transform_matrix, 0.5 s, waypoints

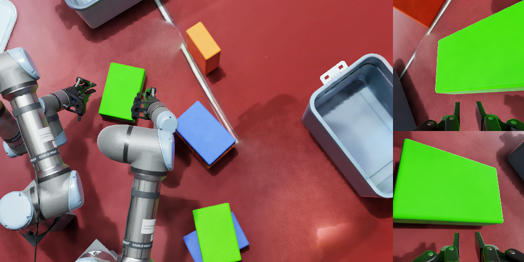R 580 208 126, 14 59 -79, 77 44 46, 24. L 468 391 131, 69 -10 -71, -68 -40 -61, 24. Camera 329 -302 2411, 13 11 -99, 67 -74 0
right matrix: -0.627 0.767 0.136 0.580 0.672 0.445 0.593 0.208 0.394 0.463 -0.794 0.126; gripper: 0.024
left matrix: 0.224 -0.684 0.694 0.468 -0.913 -0.396 -0.097 0.391 0.341 -0.612 -0.713 0.131; gripper: 0.024

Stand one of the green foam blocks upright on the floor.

right matrix: -0.628 0.766 0.137 0.587 0.672 0.445 0.592 0.227 0.392 0.464 -0.794 0.041
left matrix: 0.226 -0.683 0.695 0.493 -0.912 -0.399 -0.096 0.390 0.342 -0.612 -0.713 0.044
